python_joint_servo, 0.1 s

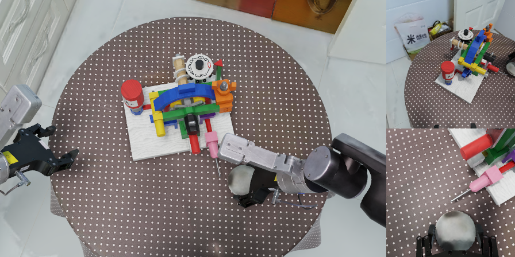R joints 66 55 -95 -104 48 36 22, 371 -96 35, 13 48 -87, 96 -27 0, 66. L joints -42 93 59 -125 -75 31 -9, 380 243 188, 51 -45 -73, -66 -75 0, 53. Camera 123 -6 1075, 32 2 -95, 6 -100 0
right.servo_j([1.156, 0.965, -1.662, -1.823, 0.835, 0.627, 0.385])
right.gripper.move(0.066)
left.servo_j([-0.739, 1.629, 1.032, -2.188, -1.308, 0.541, -0.160])
left.gripper.move(0.053)

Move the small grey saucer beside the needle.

right.servo_j([1.156, 0.967, -1.658, -1.827, 0.836, 0.627, 0.386])
right.gripper.move(0.026)
left.gripper.move(0.054)
